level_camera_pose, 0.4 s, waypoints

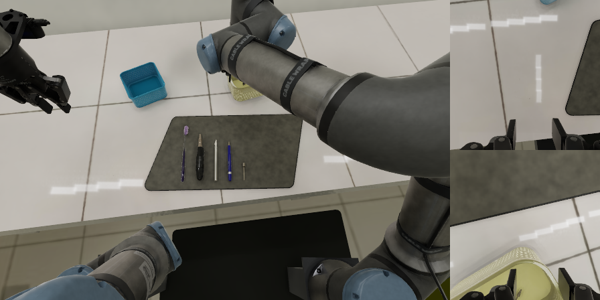R 37 626 569, -5 100 1, -98 -5 20, 46. L -397 440 319, 0 100 0, 100 0 1, 40. Camera 748, -1 90 43, 100 1 0
R509656392495600501402495520046 L401610330500600500600500501040

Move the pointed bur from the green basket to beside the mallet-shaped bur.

R523658420493600502404493527047
